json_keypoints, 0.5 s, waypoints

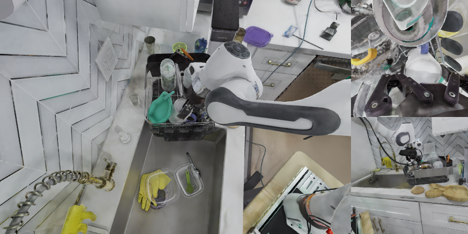R 625 169 139, 24 25 -94, -39 91 14, 81. Camera 379 423 765, 35 -29 -89, -65 -76 0
{"arm": {"points": [595.7, 138.5, 251.9, 644.6, 122.9, 132.3, 604.9, 214.7, 146.7]}}

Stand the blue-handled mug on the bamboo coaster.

{"arm": {"points": [604.4, 139.4, 398.4, 631.9, 128.0, 278.2, 597.6, 178.5, 281.1]}}
